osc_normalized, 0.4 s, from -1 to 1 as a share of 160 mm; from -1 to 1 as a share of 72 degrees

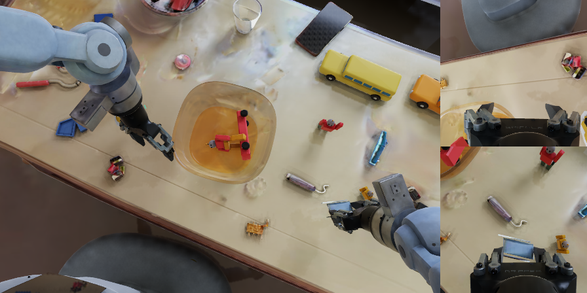R 347 -417 87, 21 14 -97, 55 -83 0, 50. L 367 15 104, -23 -27 -93, 27 90 -33, 86. Camera 205 -155 869, 26 4 -96, 24 -97 2

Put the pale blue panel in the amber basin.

[0.261, 0.522, 0.103, -0.003, -0.001, 0.180, 0.31, -0.178, 0.460, -0.097, 0.155, -0.132, -0.308, -0.47]
